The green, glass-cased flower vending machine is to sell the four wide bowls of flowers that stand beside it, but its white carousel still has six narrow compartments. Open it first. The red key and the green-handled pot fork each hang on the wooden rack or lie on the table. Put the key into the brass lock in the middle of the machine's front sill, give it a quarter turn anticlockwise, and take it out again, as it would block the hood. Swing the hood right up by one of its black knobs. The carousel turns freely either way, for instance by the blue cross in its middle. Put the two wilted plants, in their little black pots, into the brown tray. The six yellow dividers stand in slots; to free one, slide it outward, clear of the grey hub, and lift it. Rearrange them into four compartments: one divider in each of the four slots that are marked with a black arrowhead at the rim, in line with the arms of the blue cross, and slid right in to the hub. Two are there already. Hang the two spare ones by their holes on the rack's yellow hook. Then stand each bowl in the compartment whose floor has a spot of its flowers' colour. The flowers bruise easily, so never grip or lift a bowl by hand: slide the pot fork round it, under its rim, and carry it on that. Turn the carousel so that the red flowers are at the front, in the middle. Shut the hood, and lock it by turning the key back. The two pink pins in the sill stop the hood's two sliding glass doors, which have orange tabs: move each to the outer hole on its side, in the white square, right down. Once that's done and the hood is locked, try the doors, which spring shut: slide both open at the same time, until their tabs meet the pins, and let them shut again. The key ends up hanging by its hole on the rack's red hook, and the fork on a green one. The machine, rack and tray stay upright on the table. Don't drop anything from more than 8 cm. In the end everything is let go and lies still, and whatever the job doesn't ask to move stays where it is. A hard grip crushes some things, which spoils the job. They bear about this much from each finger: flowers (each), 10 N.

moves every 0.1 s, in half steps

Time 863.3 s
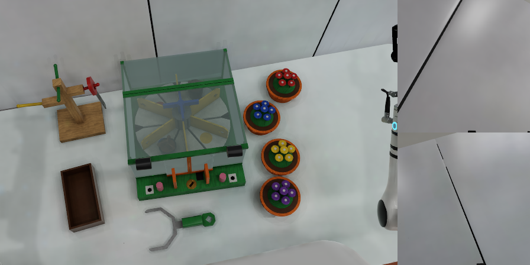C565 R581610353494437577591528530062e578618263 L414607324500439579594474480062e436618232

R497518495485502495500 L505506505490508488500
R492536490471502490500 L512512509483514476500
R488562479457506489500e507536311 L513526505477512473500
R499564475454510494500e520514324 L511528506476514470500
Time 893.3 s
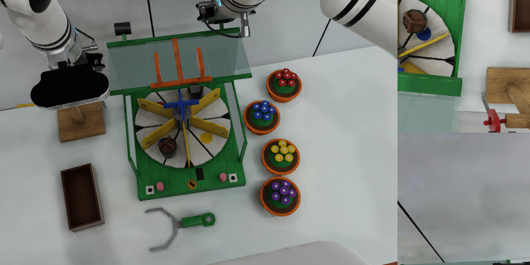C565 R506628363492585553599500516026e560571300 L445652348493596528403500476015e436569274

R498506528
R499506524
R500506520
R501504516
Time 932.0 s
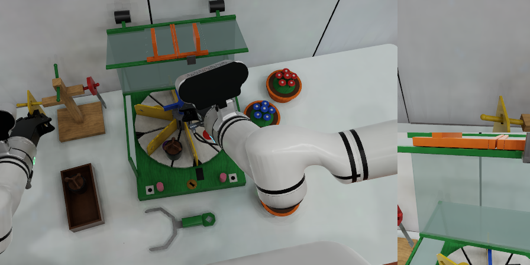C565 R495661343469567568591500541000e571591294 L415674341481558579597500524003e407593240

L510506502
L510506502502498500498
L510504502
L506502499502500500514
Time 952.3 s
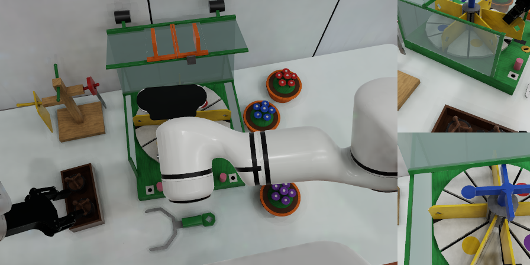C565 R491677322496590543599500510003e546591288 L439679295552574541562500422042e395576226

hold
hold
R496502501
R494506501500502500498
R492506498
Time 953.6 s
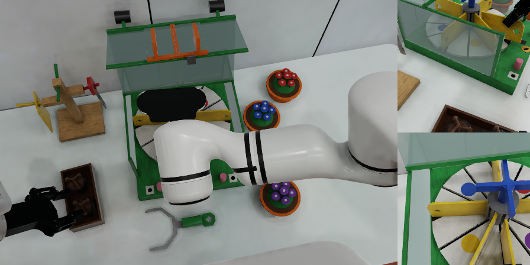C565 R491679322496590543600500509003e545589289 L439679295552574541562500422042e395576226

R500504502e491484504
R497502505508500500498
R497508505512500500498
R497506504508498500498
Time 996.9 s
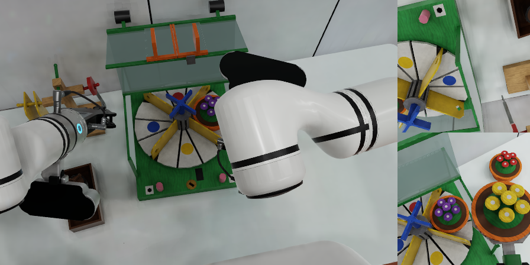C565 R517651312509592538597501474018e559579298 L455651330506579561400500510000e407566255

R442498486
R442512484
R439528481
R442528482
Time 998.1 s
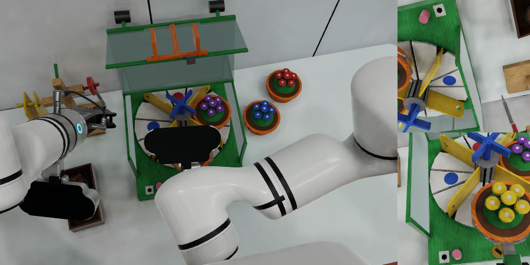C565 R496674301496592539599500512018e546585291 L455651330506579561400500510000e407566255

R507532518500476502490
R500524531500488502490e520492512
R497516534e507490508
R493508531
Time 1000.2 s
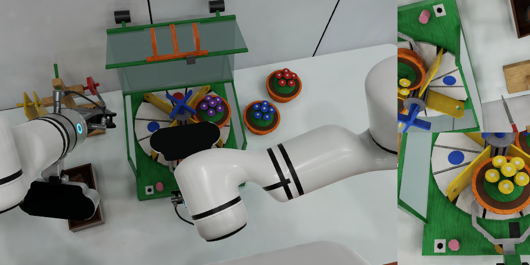C565 R497681300493595529598501519018e550586293 L455651330506579561400500510000e407567255

R518478461493498496490 L526508512
R526470465497496495490 L552518523
R518480481 L550514515
R530484484498494491490 L550514513
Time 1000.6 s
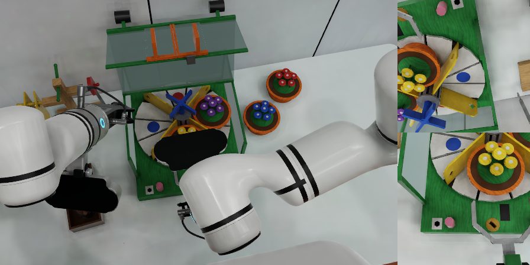C565 R501677294496596526598498522018e551584294 L462653334506579561400500510000e413570260

R548482475497490487490 L554516524
R555478471497490487490 L574518526
R534486485499494494490 L549512512
R540490486499494494490 L543518509
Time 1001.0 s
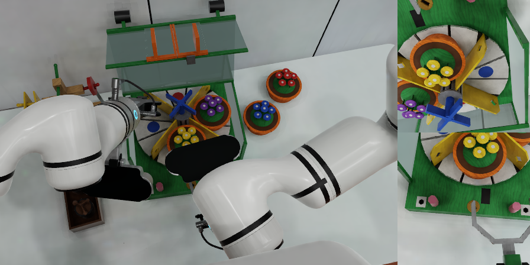C565 R510673289500597524596493528018e553582296 L472656338506579561400500510000e422574267

R557488479498494489490 L543528517
R570488478499494487490 L559530519
R570494486500494492490 L547532512
R575498493499496494490 L531534507
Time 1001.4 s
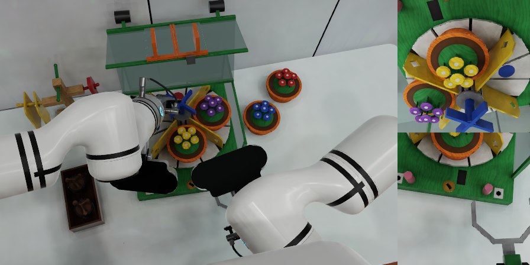C565 R523671284506597523593487533018e559580297 L480661342506579561400499510000e430578270

R565500501 L518534502
R559506519504504501490 L512532502
R561512533507506504490 L506534501
R540508525504506503490e557518493 L502524498
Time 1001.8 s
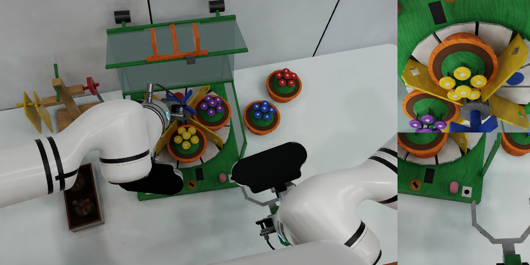C565 R535672288506596526594486532018e570580298 L482667343506579561400500510000e433582270

R523512536505508505490e559522490 L508512491
R521520554508512510490 L511504488
R523518554508512510490 L509504486
R510516557508514510490 L509504486
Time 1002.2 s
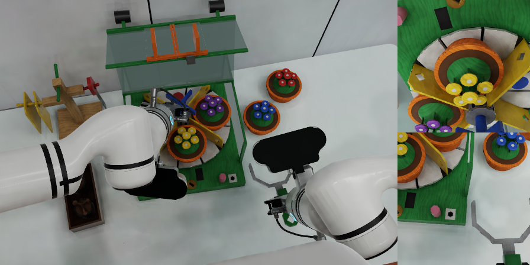C565 R538675298501595531597491524018e582582296 L483667341506579562400500510000e434583270

R501518566508514512490e549522480 L509504486
R498516567510514512490e548526475 L513504484
R507514534505512507490 L513506488
R498510528503506507490 L514506491
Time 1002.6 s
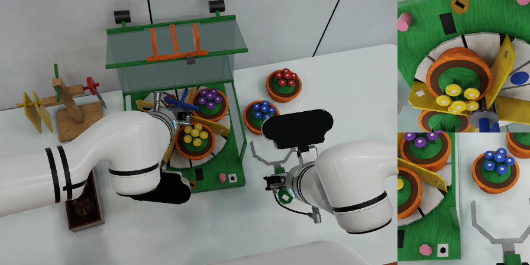C565 R538678309497593536599497516018e588586293 L485668340505579561400499510000e434584270

R490508537505506507490 L514504491
R494506540505508507490 L514502491
R494508527503506507490e511516488 L512502492
R498504518e509518488 L509502494
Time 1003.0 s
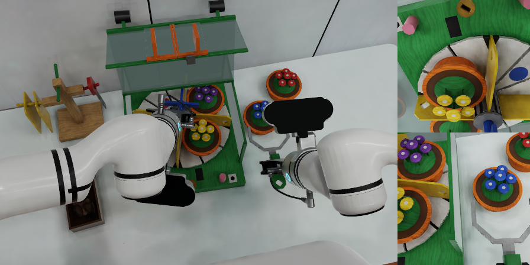C565 R536679316495592539599501512018e590587292 L486668339505579561400499509000e436584270

R500504502 L515502495
L520502494
L522502494
L523502497
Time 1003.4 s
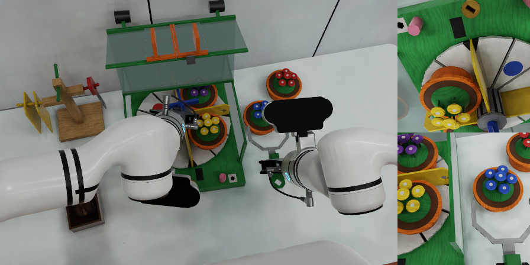C565 R536679316494592539599501512018e591588291 L488668339505579561400499509000e437584270

L521502498
L515502499
L513502499
L512502500
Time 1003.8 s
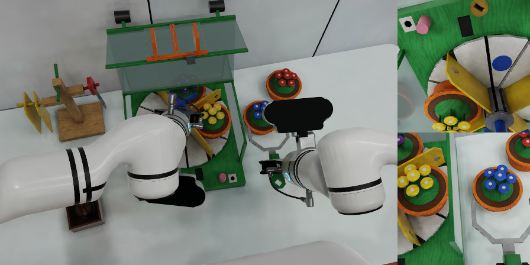C565 R536679316494592539599501512018e591588291 L490668339505579561400499509000e439584271

L512502500
L512502500
L510502500
L508502500
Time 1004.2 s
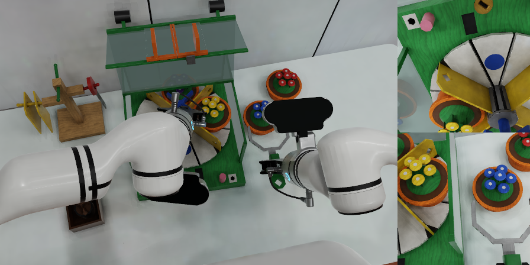C565 R536679316494592539599501512018e591588291 L491668340505579561400499509000e440584271

L507502497
L505502497
L505502497
L505502497
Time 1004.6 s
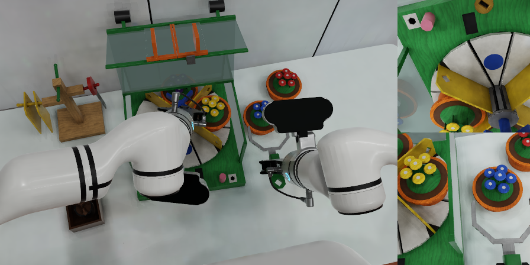C565 R536679316494592539599501512018e591588291 L491668340505579561400499510000e440584271

L505502497
hold
hold
hold
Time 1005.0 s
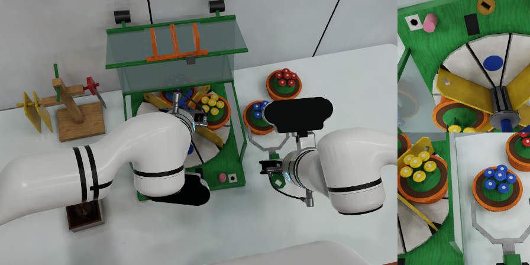C565 R536679316494592539599501512018e591588291 L492668339506579561400500510000e440584271

hold
R501524504 L497484493
R502548509 L496466489
R499554506 L483452492
R495550505 L475450495
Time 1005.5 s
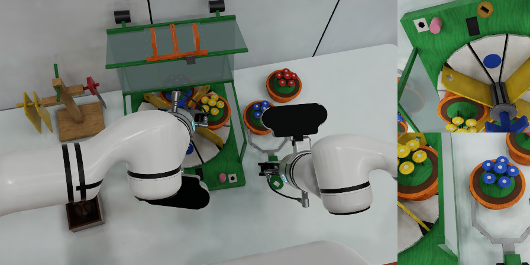C565 R537688318495592539599500511018e590592289 L492662336507579561401500511000e437581271

R493532515e495526485 L455456493
R494518521e496518489 L436460493
R494508517 L442476496
R495506515 L439484498
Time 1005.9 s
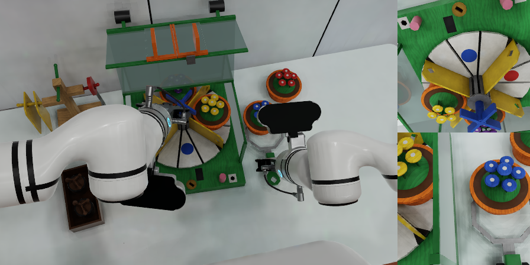C565 R536692322495592539599500512018e589594288 L483655334507579561401500511000e428576269

R493502523 L430488492
R492500527 L420488493
R492500527 L420490493
R494500527 L420492493
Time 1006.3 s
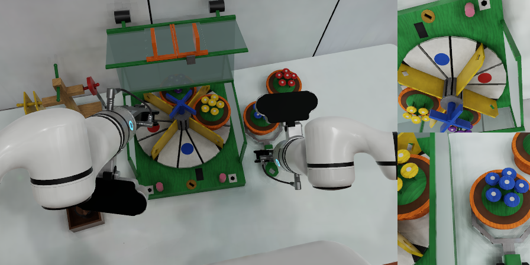C565 R536692327495592539599500512018e588594289 L470653332507579561401500511000e417572263

R492500527 L418494493
R493494515 L426492493
R493488503 L438490493
R498486502 L448492495
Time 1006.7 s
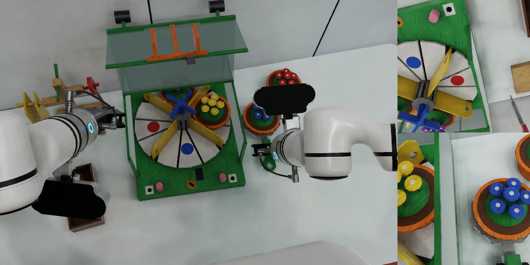C565 R535691329494592538599501512018e587592290 L458652330507579561401500511000e408568256

R502492502 L468494497
R500484502 L484496501e493484494
R500476502 L496498501
R499480504 L495498503
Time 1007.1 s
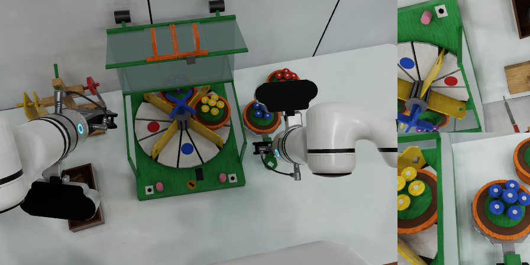C565 R535688329495592538599501512018e588591291 L455651330506579561401500510000e407566255

R501484504 L495498503
R500484502 L495498503
R499482506 L496498501
R499484504 L496498501
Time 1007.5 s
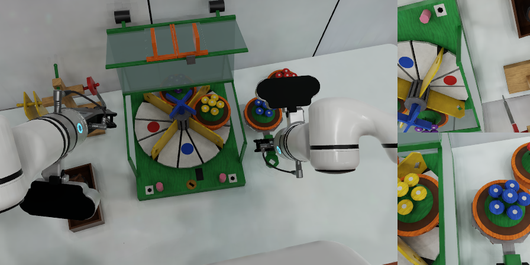C565 R535686329495592538599501512018e588589291 L455651330506579561401500510000e407566255

R499484504e504500499
R498486502
R500492500
hold
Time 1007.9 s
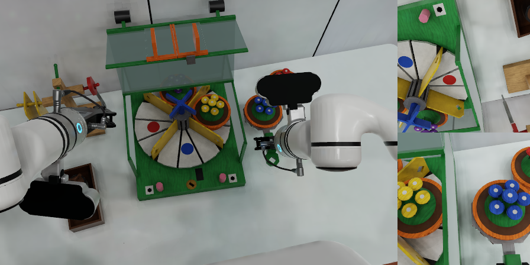C565 R535684329495592538599501512018e589589291 L455651330506579561401500510000e407566255

hold
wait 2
R501466496
R502434490
R504414491502496500490
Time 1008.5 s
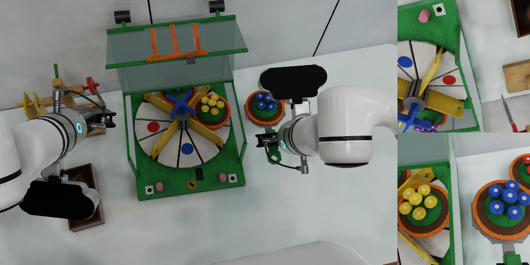C565 R535675327494592538599502513018e591584293 L455651330506579561401500510000e407566255

R509408488
R507404485502494498490
R506406483502494498490
R501408476500494498490
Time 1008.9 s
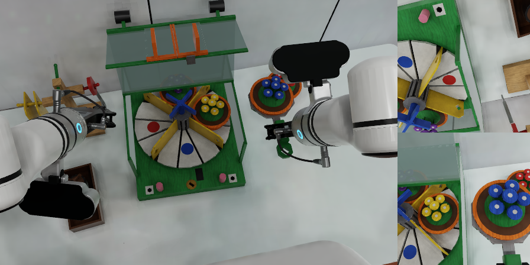C565 R535655323492592538599502516018e593573296 L455651330506579561401500510000e407566255

R498410469500492498490
R488420459502490500490e490462510
R484430452502490498490e477470512
R473462443500488498490
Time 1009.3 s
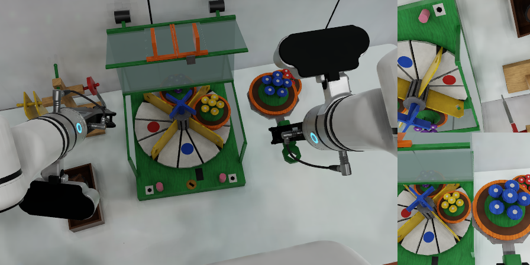C565 R532640314490592538598501522018e590566298 L455651330506579561401500510000e407566255

R463484443500488500490
R459514444498488500490
R457532452500490498490
R462532459500492500490
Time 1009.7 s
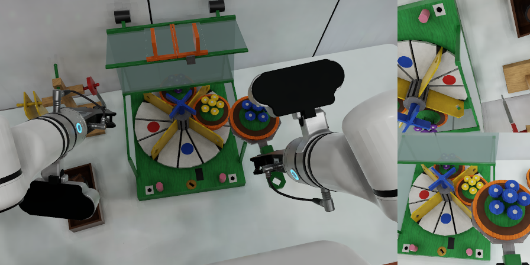C565 R525643303488592537596501528018e579569300 L455651330506579561401500510000e407566255

R458536465500492502490
R459548471
R461546473
R460548477
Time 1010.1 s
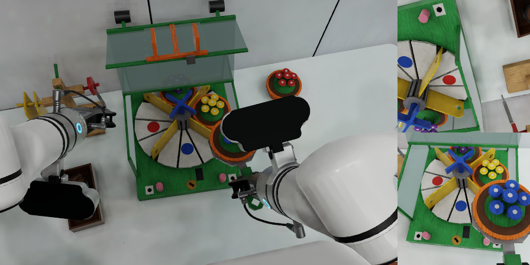C565 R518652298488592537595501530018e569576299 L455651330506579561401500510000e407566255

R457554481
R459550481
R458550487500500500490
R457554493500504500490
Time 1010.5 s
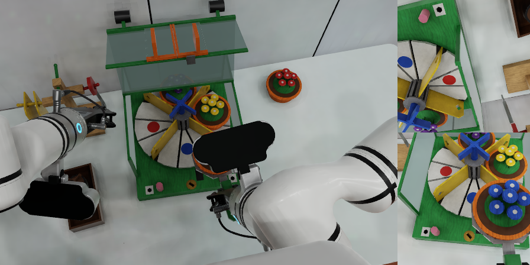C565 R510663296488592537596500529018e562583297 L455651330506579561401500510000e407566255

R457550491
R454546503500506502490
R450546514500510502490
R461536510500506500490
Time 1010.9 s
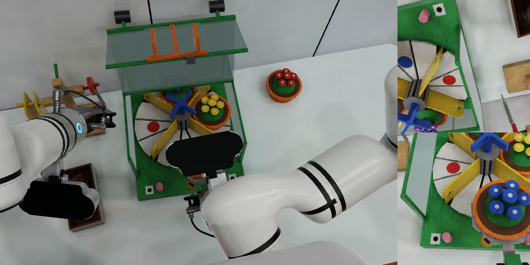C565 R501672298490592538597501523018e555588293 L455651330506579561401500510000e407566255

R468528518500506500490
R469522532500506500490
R479512524
R488510520
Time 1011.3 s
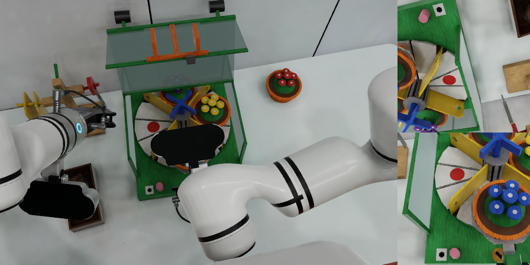C565 R497676303492592538598501520018e551589292 L455651330506579561401500510000e407566255

R491512525
R492510529e496486507
R496506518e494484507
R498508512
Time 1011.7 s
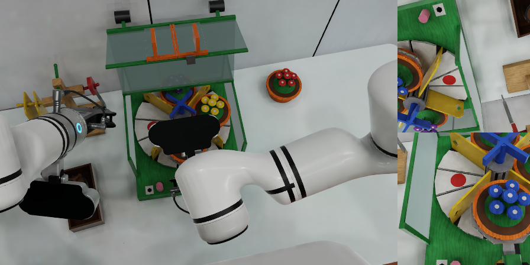C565 R496678308492592538598501520018e551588292 L455651330506579561401500510000e407566255

R498512510
R498514508
R498508502
R498508500
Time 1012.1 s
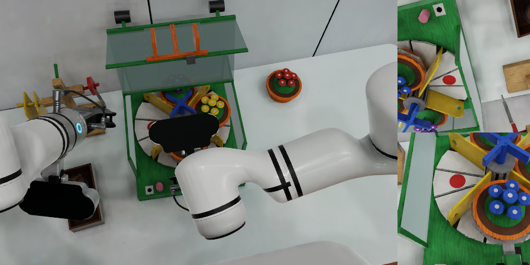C565 R495680309492592538598501520018e551588292 L455651330506579561401500510000e407566255

R500512500
R500514500
R500514500e494496499
R498510500e494494501
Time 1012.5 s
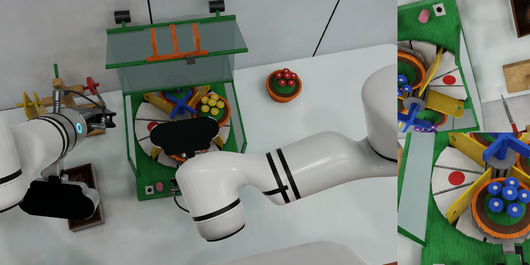C565 R495683309492592538598501520018e550588292 L455651330506579561401500510000e407566255

hold
hold
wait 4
R508496473490500498490
R513492448482500496490
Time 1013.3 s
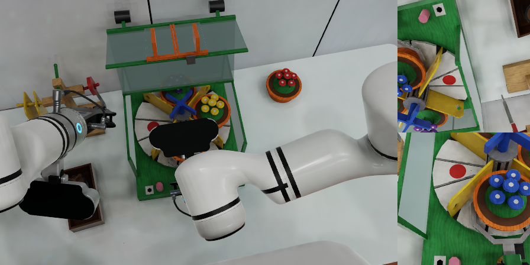C565 R496682305492594534598501520018e550588292 L455651330506579561401500510000e407566256

R515482450484500497490 L526508512
R513476458488500498490 L552518523
R509484477 L552514517
R508474489 L552512515
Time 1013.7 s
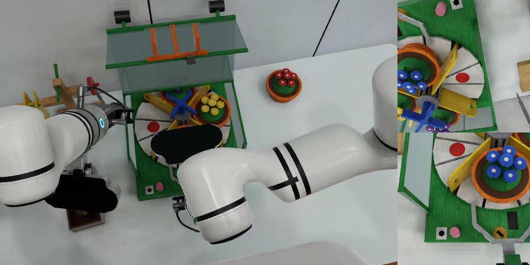C565 R498679297493596527598501520018e551586293 L462653333505579561400499509000e413570261

R508458491500500502490 L557514522
R508448493 L574516526
R508468500 L550512515
R514462509502502502490 L544516513
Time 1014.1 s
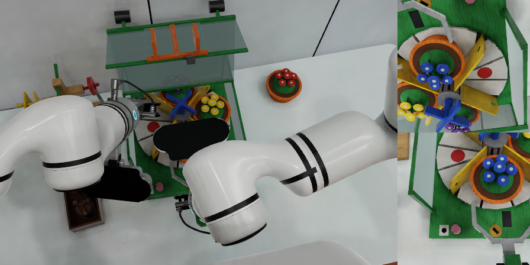C565 R499670295492596526598503521018e554582296 L472656338506579561400500510000e422574267

R524444513501504504490 L547524518
R528436522501506504490 L561528519
R538446532502508502490 L547530512
R544454542502510502490 L529532508
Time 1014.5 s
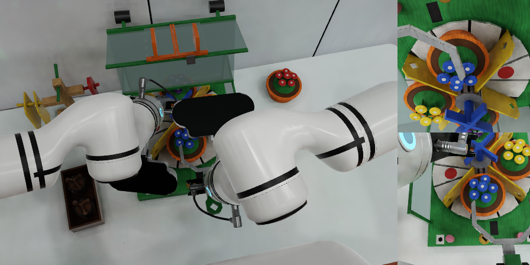C565 R504659299489596527598506517018e561576299 L480662342505579561400499510000e430578270

R548460545502510502490 L519532506
R551474551502512500490 L514528503
R554488556502516498490 L508524500
R551492558502516500490 L504524501
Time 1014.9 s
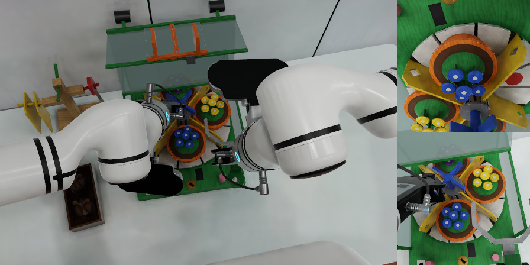C565 R514654310491595529599506509018e571572301 L482667343505579561400499510000e433581270

R533494538502510500490 L504516501
R533506538502512500490 L508508493
R539514547502516500490 L510502490
R551518560504520499490 L511502488
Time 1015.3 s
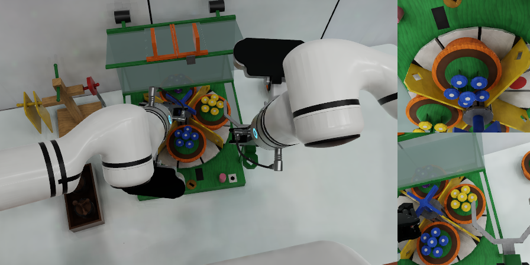C565 R521655319494595531600506500018e578572300 L483668342506579561400500510000e434582270

R531512537502512498490 L508502491
R528522532503512496490 L508502491
R532534541505516497490 L510502490
R541540547503518496490 L515504487
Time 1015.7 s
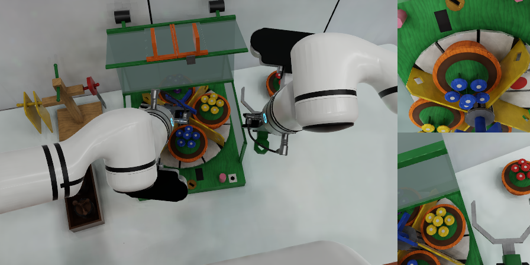C565 R528660327499594534599504489018e580574299 L484668341505579562400499509000e434583270

R524526530502510500490 L515504489
R519532524502512498490 L516504491
R524548532505518497490 L516502491
R524554532505518497490 L516502491
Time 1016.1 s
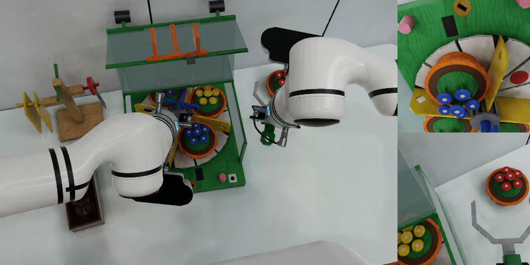C565 R533668334505593536598503479018e580578298 L485668339505579561400499509000e435583270

R514538519502510498490 L516502493
R509532514500510498490 L515502495
R508532512503510496490 L515500495
R507532508503508496490 L515500497
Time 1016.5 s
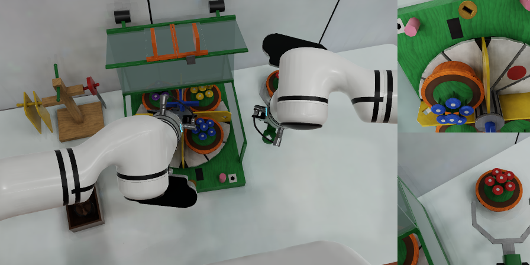C565 R536675338509592537596502472018e578582297 L487668338505579561400499509000e436584270

R503526507500506498490 L515500497
R505520507 L515500497
R503516505502504500490 L513500497
R502510502 L515500499
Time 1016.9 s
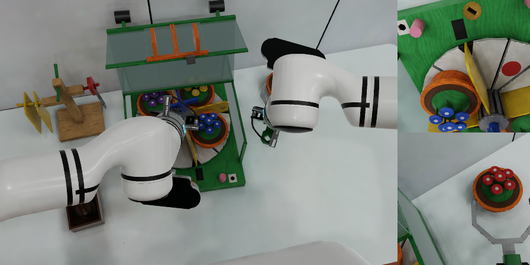C565 R536679339511592537595501468018e576585296 L488668338505579561400499509000e437584270

R502504498 L518500502
L516500501
L516500501
L514500503
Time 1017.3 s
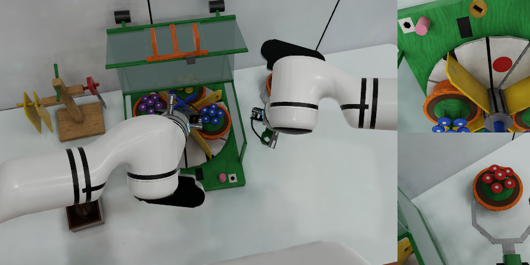C565 R536679339511592537595502468018e576585296 L490668339505579561400499509000e439584271

L514500503
L516500503
L512500500
L509500498
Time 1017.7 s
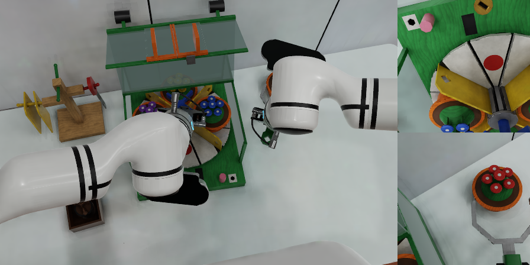C565 R536679339511592538595502468018e576585296 L491668339505579561400499510000e440584271

L504502499
L504502499
L504500499
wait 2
R501524504 L501482494
R505548507 L499464487
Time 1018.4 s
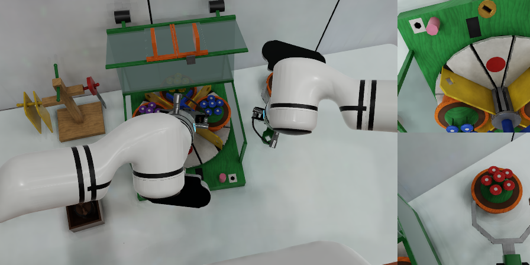C565 R537682340512592538595501468018e575586296 L493666338507579561401500511000e439583271

R501556504 L486452491
R497552505 L477452493
R500536512 L455458493
R502520519 L437462489
